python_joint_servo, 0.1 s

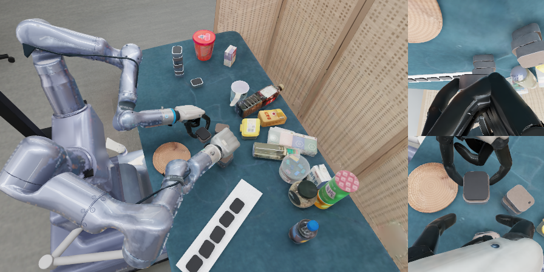R joints 46 -75 32 -96 -29 21 -35, 433 -79 136, -22 54 -81, 93 37 0, 58, tips 8 89 126, -2 136 145, -13 80 91, -31 83 85, -46 81 73. L joints -89 -115 -35 -88 -16 105 21, 405 -9 105, 27 -62 -73, 92 40 0, 46, tips 13 93 120, 31 132 139, 33 73 86, 42 80 64, 58 79 56. Camera 252 -503 907, 17 50 -85, 95 -32 0
right.servo_j([0.806, -1.305, 0.561, -1.677, -0.514, 0.374, -0.616])
right.gripper.move(0.058)
right.move_thumb(0.008, 0.089, 0.126)
right.move_index(-0.002, 0.136, 0.145)
right.move_middle(-0.013, 0.080, 0.091)
right.move_ring(-0.031, 0.083, 0.085)
right.move_little(-0.046, 0.081, 0.073)
left.servo_j([-1.560, -2.005, -0.605, -1.530, -0.282, 1.837, 0.362])
left.gripper.move(0.046)
left.move_thumb(0.013, 0.093, 0.120)
left.move_index(0.031, 0.132, 0.139)
left.move_middle(0.033, 0.073, 0.086)
left.move_ring(0.042, 0.080, 0.064)
left.move_little(0.058, 0.079, 0.056)

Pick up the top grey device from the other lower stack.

right.servo_j([0.820, -1.307, 0.534, -1.708, -0.476, 0.452, -0.624])
right.gripper.move(0.069)
right.move_thumb(0.008, 0.088, 0.127)
right.move_index(-0.002, 0.137, 0.145)
left.servo_j([-1.530, -1.987, -0.584, -1.566, -0.272, 1.838, 0.353])
left.gripper.move(0.027)
left.move_thumb(0.013, 0.092, 0.121)
left.move_index(0.031, 0.131, 0.139)
